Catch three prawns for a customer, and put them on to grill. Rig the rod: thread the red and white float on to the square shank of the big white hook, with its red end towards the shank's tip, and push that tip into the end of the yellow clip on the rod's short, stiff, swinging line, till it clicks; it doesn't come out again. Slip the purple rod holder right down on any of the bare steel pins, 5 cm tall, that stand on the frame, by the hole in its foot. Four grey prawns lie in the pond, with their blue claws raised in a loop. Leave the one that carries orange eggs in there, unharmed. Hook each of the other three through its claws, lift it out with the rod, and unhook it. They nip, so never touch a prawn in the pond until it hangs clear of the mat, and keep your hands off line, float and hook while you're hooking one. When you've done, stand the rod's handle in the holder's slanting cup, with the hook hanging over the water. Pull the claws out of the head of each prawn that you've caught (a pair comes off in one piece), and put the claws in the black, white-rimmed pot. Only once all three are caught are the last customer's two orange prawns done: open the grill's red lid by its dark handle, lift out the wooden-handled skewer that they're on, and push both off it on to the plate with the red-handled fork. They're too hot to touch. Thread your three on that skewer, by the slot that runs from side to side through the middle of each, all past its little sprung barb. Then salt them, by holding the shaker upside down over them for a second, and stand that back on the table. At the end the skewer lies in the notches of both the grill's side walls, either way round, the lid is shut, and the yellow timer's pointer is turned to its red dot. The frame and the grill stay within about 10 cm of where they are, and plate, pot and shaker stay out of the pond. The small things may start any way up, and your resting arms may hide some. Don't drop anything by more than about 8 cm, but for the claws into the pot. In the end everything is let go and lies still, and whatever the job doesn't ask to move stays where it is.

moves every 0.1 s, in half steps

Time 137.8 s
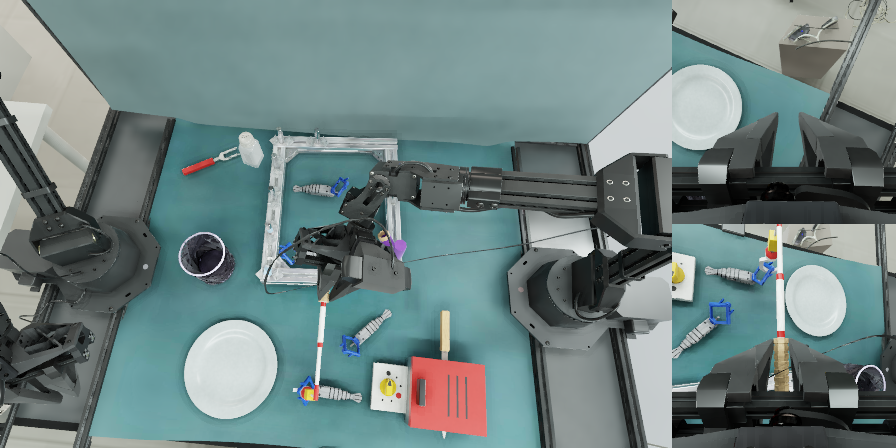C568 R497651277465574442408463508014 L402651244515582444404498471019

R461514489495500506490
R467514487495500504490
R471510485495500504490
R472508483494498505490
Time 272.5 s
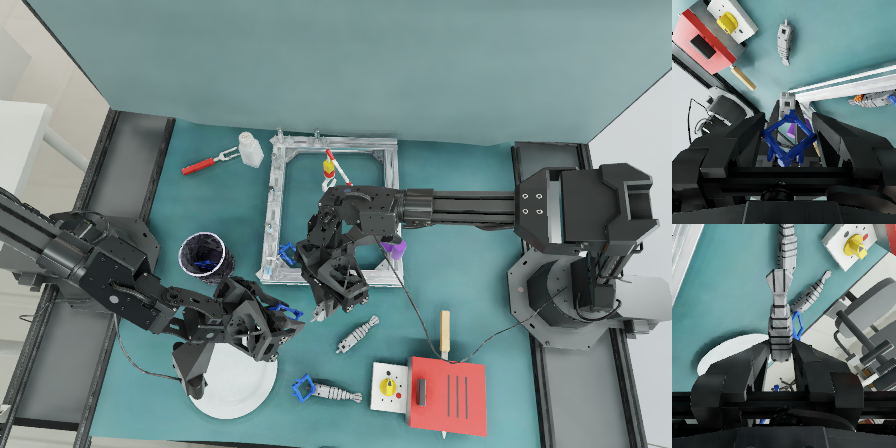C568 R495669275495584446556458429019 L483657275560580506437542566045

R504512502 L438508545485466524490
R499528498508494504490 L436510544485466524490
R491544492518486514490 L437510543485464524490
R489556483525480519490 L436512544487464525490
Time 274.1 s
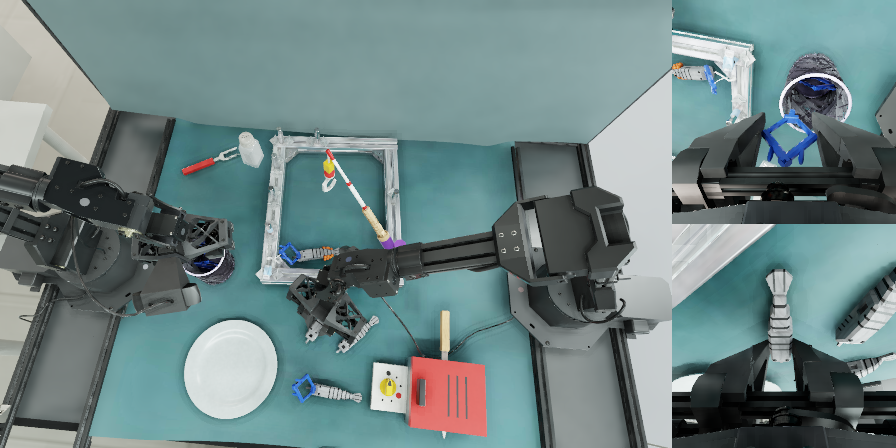C568 R489698270478593471579499439019 L441662303505600503401505487045

R506516495 L457512523489480519490
R506512495 L471510512493488513490
R508512494502496499518 L484516505494494509490
R506512495502496499518 L488524501498498507490
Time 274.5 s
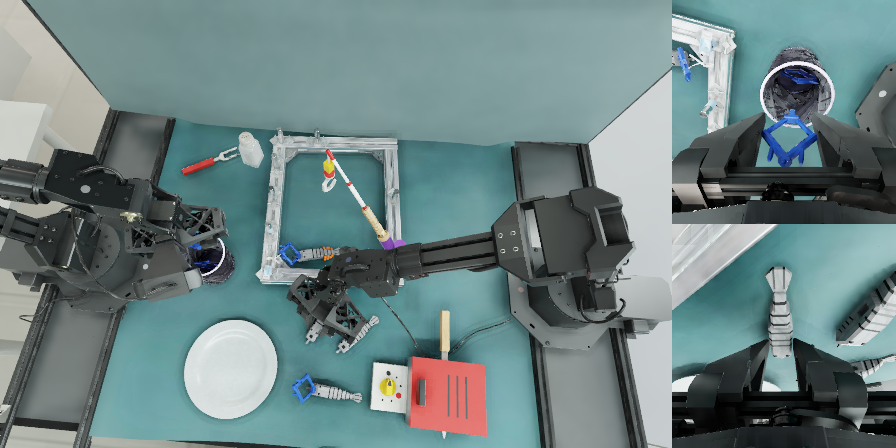C568 R489698270478593471579500439029 L436664306499600500402499479045

R505510494502498499513 L490528500496500505490
R506512495 L493526500496500505490
R508512494 L493526500498500507490
R505510494 L494524499498498507490
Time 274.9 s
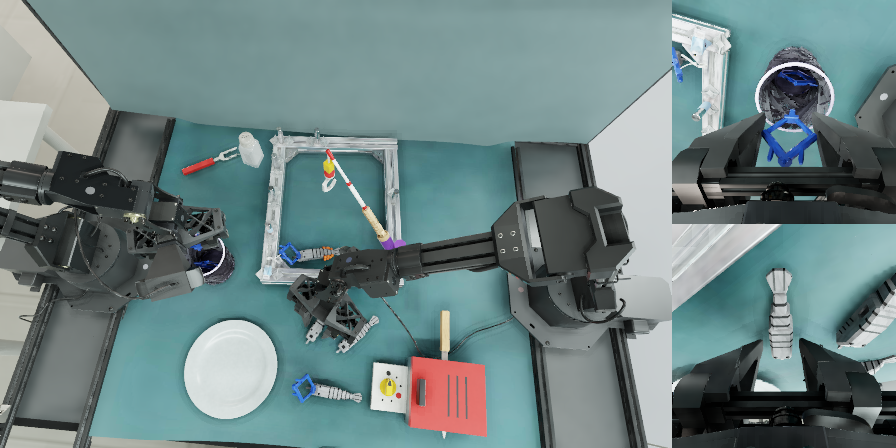C568 R489698270478593471579500439036 L435667306499600499402499478045

R505508494 L494526499498498507490
R507510492 L494524499498500507490
R507508492 L494518499498500507490
R505510494 L494512499
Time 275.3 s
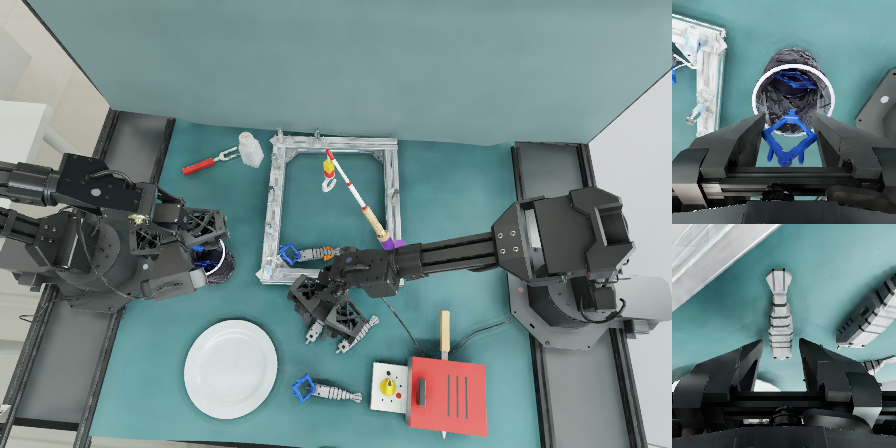C568 R489698270478593471579500439036 L435669307498600499403498477045

R505508494 L496510498
R505508494 L496510498
R505508494 L496510498
R505508494 L496510498
R505508494 L495510496
R505508496 L496510498
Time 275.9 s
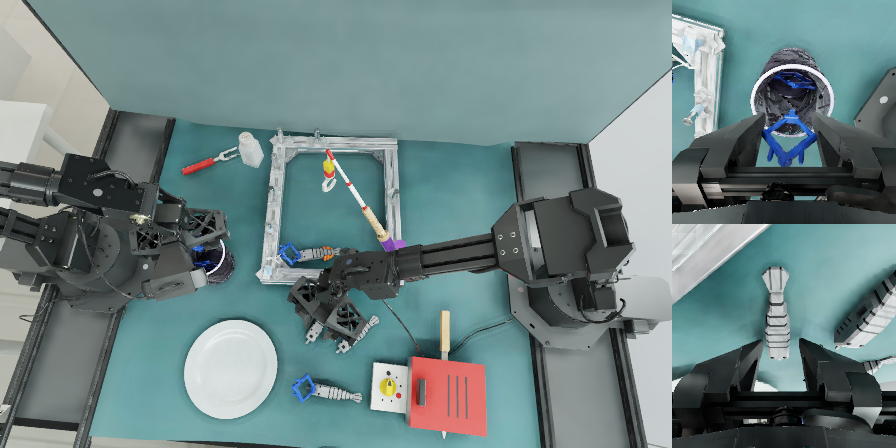C568 R490699269478593471580500440036 L435669307497600498403497477045

R503506500 L497506500
R503506500 L496506498
R501504502 L498506497
R503504500 L499504498
R501504502 L499504498
R502504499 L499504498
L498504497
L498504497
hold
L497504500
hold
L499504498
L499504498
L497502500
L497502500
hold
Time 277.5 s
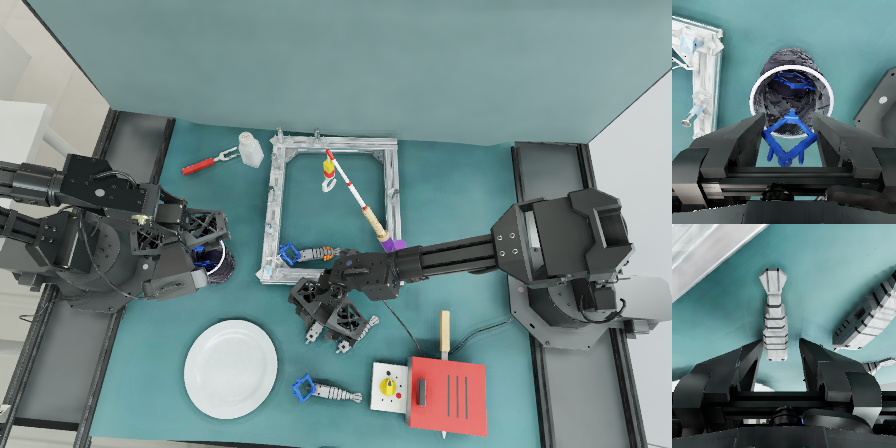C568 R490699269479593471580500440036 L435670307497600498403496477045

L499502498500500500522
L499502498500500500522
L499502498500500500515
hold
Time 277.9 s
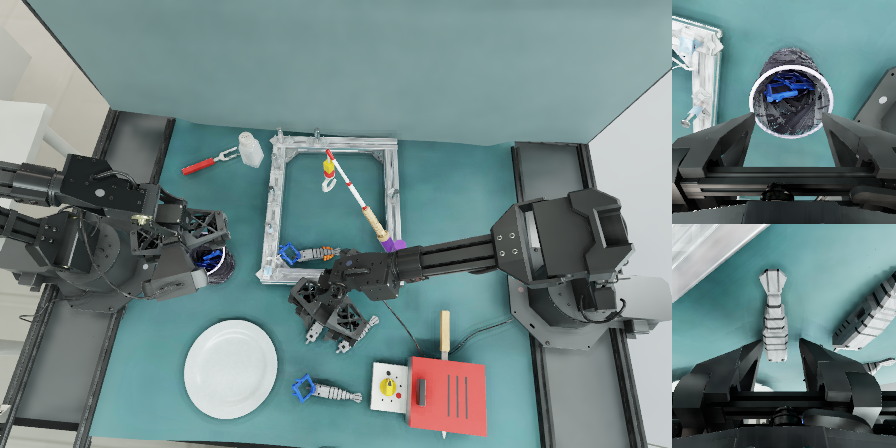C568 R490699269479593471580500440036 L435670307497600498403496477065

hold
hold
hold
hold
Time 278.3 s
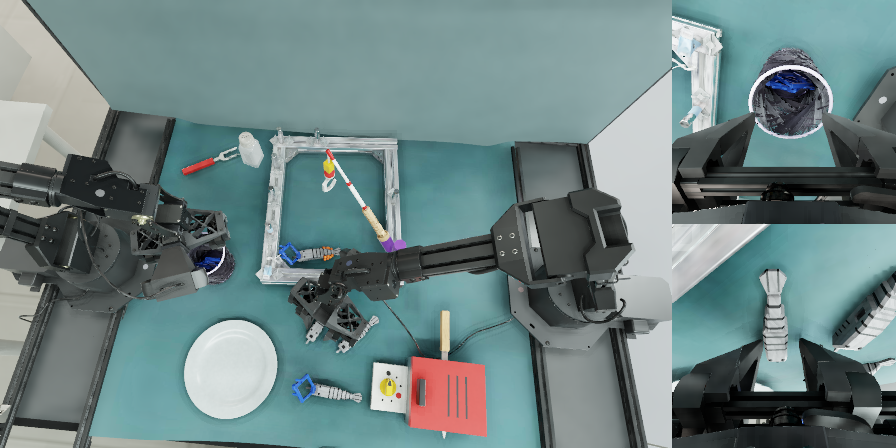C568 R490699269479593471580500440036 L435670307496600498403496477065

hold
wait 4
R505464506 L507472490502510499506
R509428511 L513446480505518496506
R508420507508486504500 L526454465508532491500
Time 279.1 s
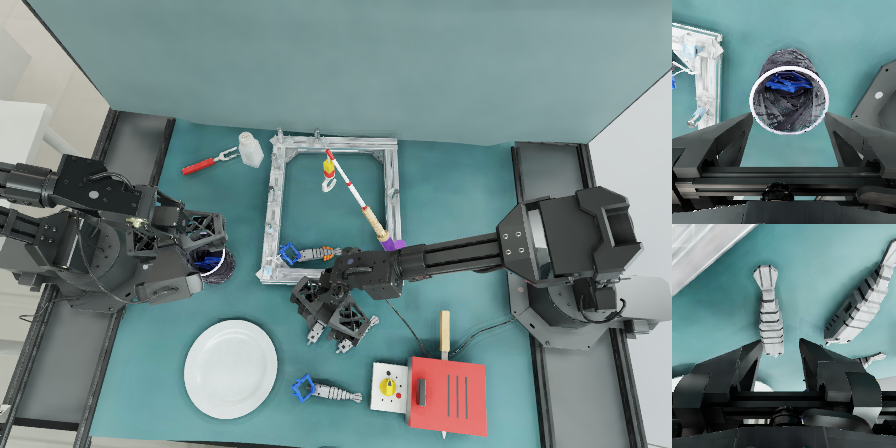C568 R492696269482594471581498441036 L435666305496600500401496484070

R503426498517474512500 L536478458510540487500
R499450488522466516500 L539498452510544487500
R496466478525462516500 L542504453512544486500
R498476474524460515500 L542508453512544486500
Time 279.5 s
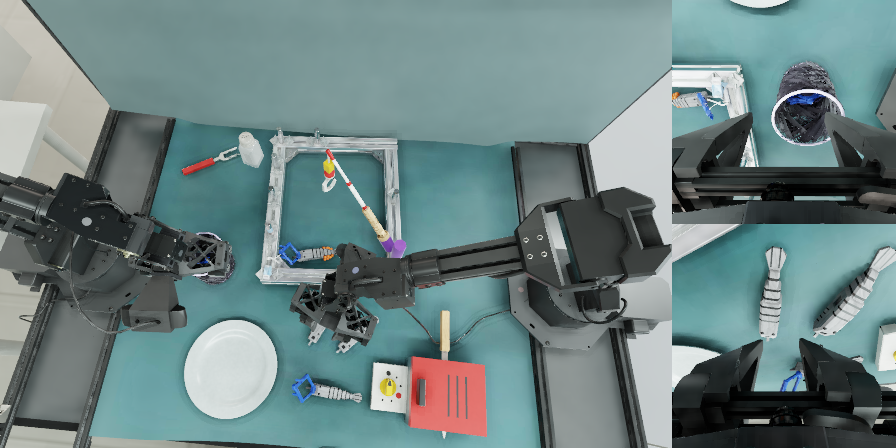C568 R494691267482596479591508459036 L441666297504600507400503509071

R497478477524460515500 L544506452512546486500
R499478478524462515500 L544504452509546486500
R499478478525462516500 L542506450510544487500
R500480477525462516500 L544506449512544486500
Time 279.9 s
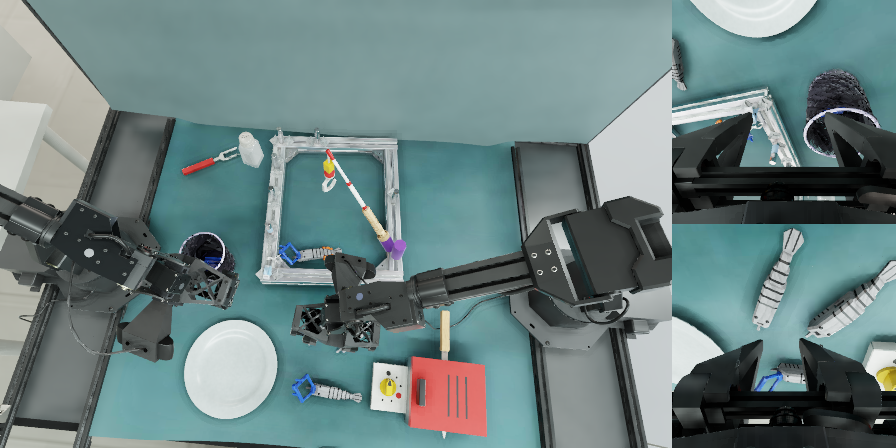C568 R495691262480597489597518482036 L447669289513598511407508536071

R500482477524460515500 L541506448512544486500
R500480477524460515500 L541506448510546487500
R500480480524462515500 L544504449509546486500
R500480477524462515500 L544502446511544484500
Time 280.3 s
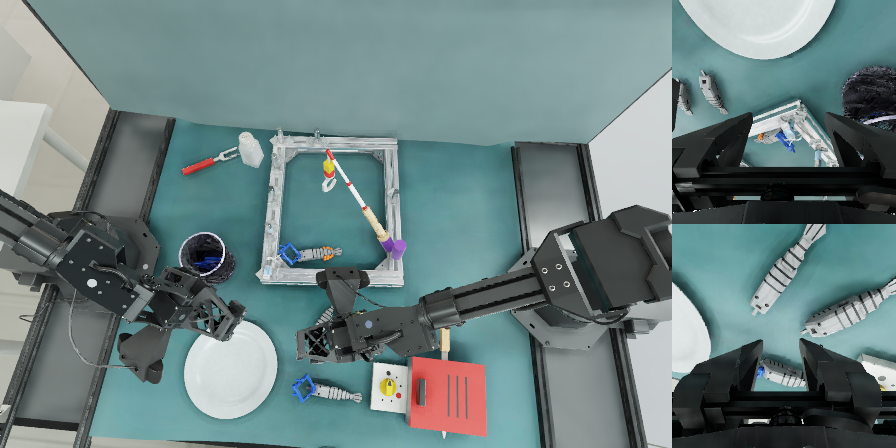C568 R497691258476597497597524508036 L454671281523596513421510561071

R502480476525460516500 L541504446511544484500
R497478477525460516500 L541504446512546486500
R499480478524460515500 L541504446510544487500
R500480477524460515500 L541504446510544487500
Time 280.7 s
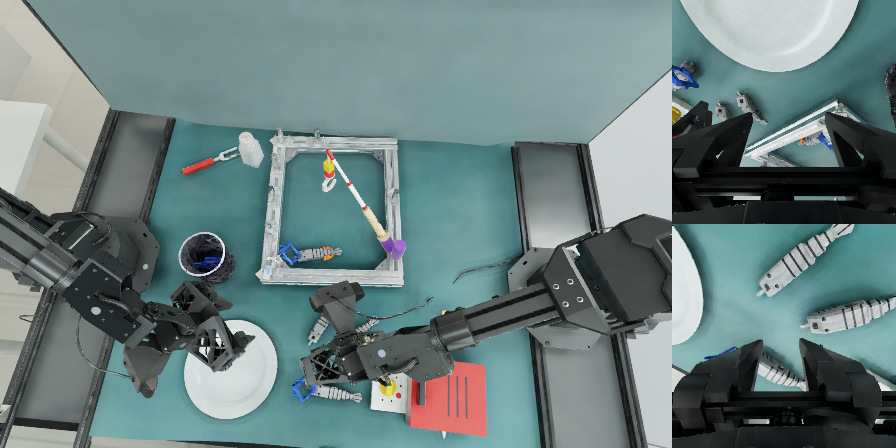C568 R498691254470595505590526534036 L460673272533594512442510581071

R500480477524460515500 L541504446509544486500
R499478478525460516500 L543502444509546486500
R499480476525458516500 L540504444511546484500
R501482474524458515500 L540502444511544484500
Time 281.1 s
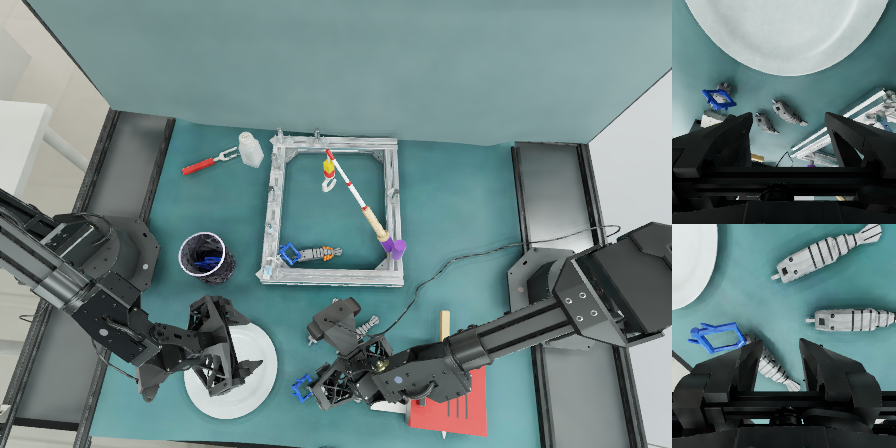C568 R499692250463592511578525557036 L466675263542590508466507594071

R498480474524460515500 L540502444509544486500
R499480476524460515500 L540502444510546487500
R500482477525460513500 L540502444509546486500
R498480474524460515500 L541500441509544486500
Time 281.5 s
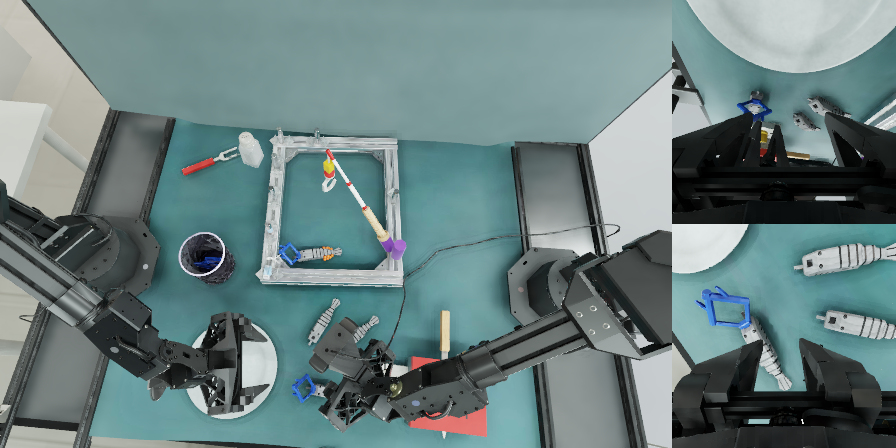C568 R501692246455588514561519577036 L472678254549587502494502600071

R499480473524460515500 L539500442511544484500
R499482476523462513500 L540508450507538487500
R499480478519466511500 L540512460504528489500
R497480482516472511500 L535512470504520492500
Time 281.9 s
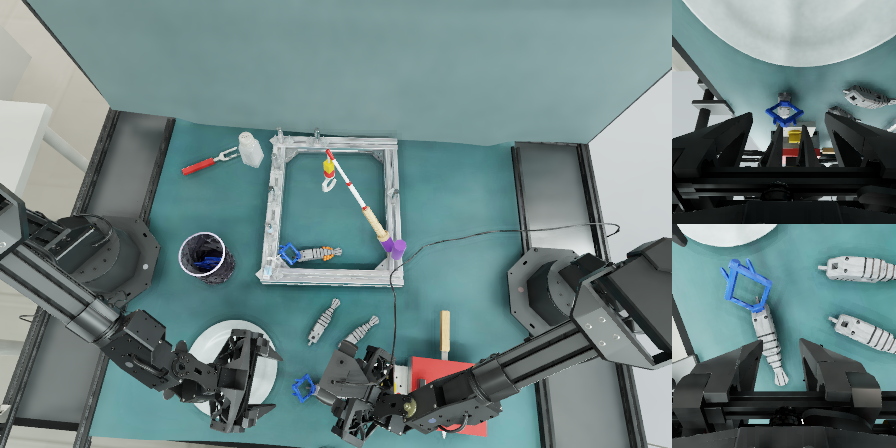C568 R502692243448584515543511590036 L477681246553585495515497599071

R496480488509482508500 L528502481502512493500
R498482484513478510500 L520494490501506494500
R498480481517472512500 L515488493
R499480483513476510500 L515486496
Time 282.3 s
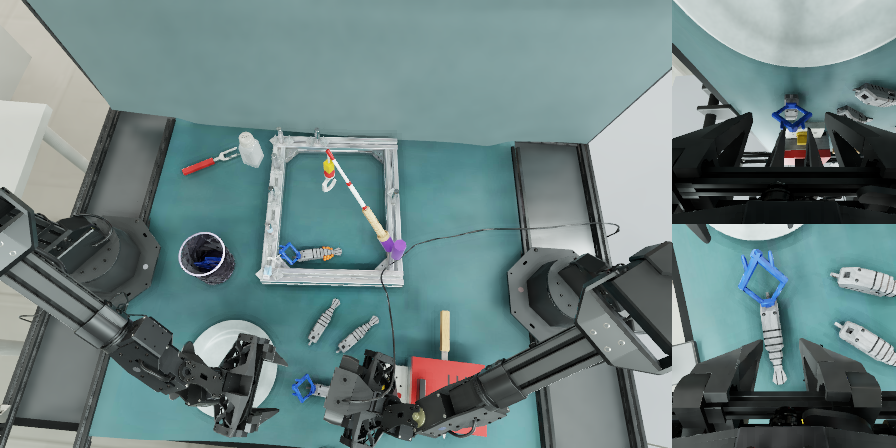C568 R502692241443581515530504595036 L478683244554584494519495598071

R495486486509482508500 L515484496
R488490491506486508500 L512486496
R485496494506488505500 L512486496
R488502494506488505500 L513486497
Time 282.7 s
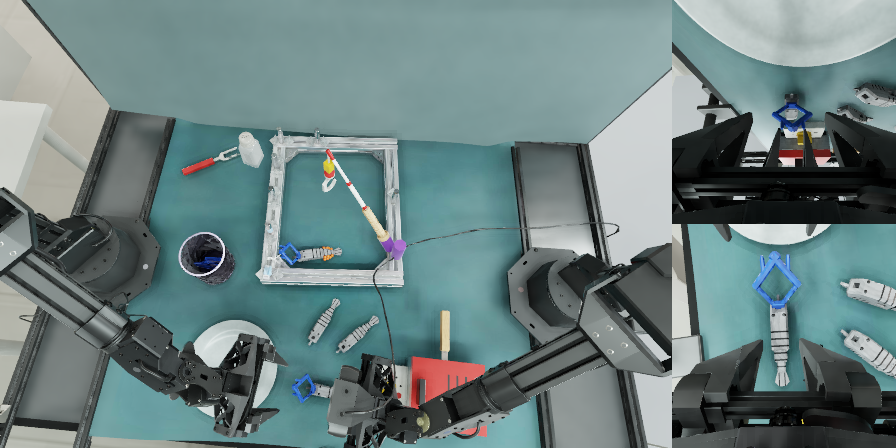C568 R501691239439578513523501597036 L478683244554584494519495598071

R490506493508488504500 L513486497
R491504494505492504500 L513486497
R496502498 L512486496
R495498496 L512488496
